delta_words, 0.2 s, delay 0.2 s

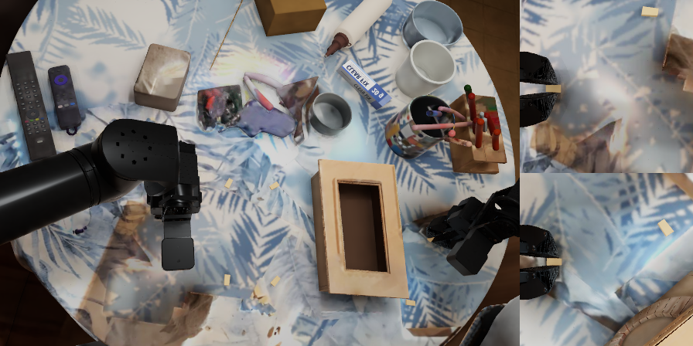R 575 860 195, 1 100 0, -74 0 67, 8. L 16 860 213, 0 100 0, -100 0 -8, 8. Camera 873, 20 92 34, 98 -21 0

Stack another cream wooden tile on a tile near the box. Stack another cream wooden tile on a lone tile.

R left 4 up 44 tipaway 0 close 8 L up 19 near 2 close 8
